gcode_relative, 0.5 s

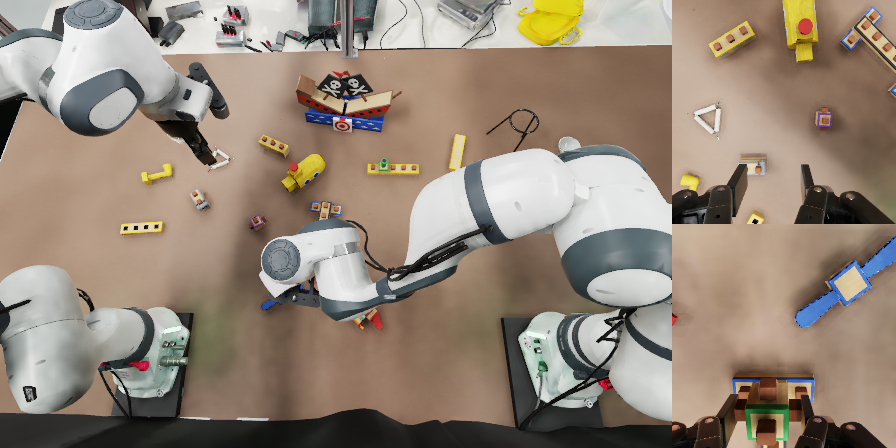R 188 101 78, 19 -3 -98, 15 99 0, 54. L 401 333 293, 0 0 -100, -83 -55 0, 49. Camera 10 0 946, 31 4 -95, 1 -100 -4

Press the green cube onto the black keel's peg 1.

T1 G91 G1 X0.1 Y-0.2 Z-0.2 A-0.2 B0.0 C-0.1 S14.2
